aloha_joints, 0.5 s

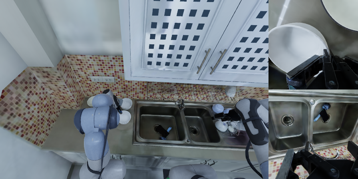R joints 7 -34 -46 -130 0 105 -37, 339 -500 566, 24 33 -91, -8 94 32, 88. L joints 7 19 -3 -127 -27 141 80, 541 239 264, 0 -29 -96, 81 56 -17, 6. Camera -105 68 1345, 67 3 -74, 5 -100 0
[0.116, 0.329, -0.049, -2.216, -0.468, 2.470, 1.395, 0.07, 0.115, -0.599, -0.805, -2.262, 0.007, 1.834, -0.642, 1.00]

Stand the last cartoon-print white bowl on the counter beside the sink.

[0.122, 0.411, -0.054, -2.159, -0.484, 2.503, 1.414, 0.00, 0.115, -0.599, -0.805, -2.262, 0.007, 1.834, -0.642, 1.00]
